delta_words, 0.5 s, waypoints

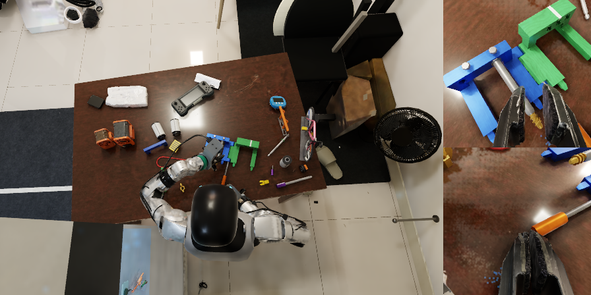R -3 1063 163, -63 45 63, 71 0 71, 0. L -17 995 293, 62 63 46, 59 0 -81, 20. Camera 1078, -1 95 31, 100 1 0

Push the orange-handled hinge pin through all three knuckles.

R right 4 up 1 away 16 tipaway 0 L right 0 tipaway 0 open 1
